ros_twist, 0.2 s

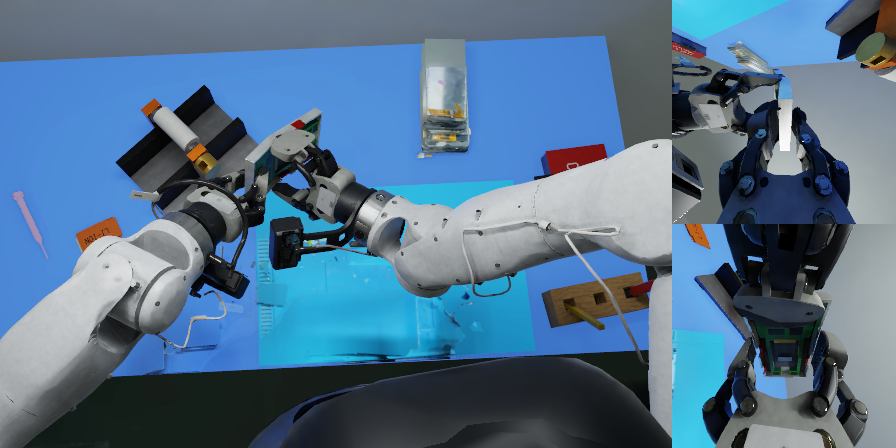R 499 48 186, 68 71 -21, 47 -20 86, 81. L 476 82 199, 58 -54 -61, 59 79 -15, 14. Camera 191 26 1005, 25 -5 -97, -19 -98 0

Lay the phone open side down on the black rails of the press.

right_twist: {linear: {x: 0.000, y: 0.000, z: 0.000}, angular: {x: 0.00, y: 0.00, z: 0.00}}
right_gripper: {position: 0.041}
left_twist: {linear: {x: 0.000, y: 0.000, z: 0.000}, angular: {x: 0.00, y: 0.00, z: 0.00}}
left_gripper: {position: 0.000}
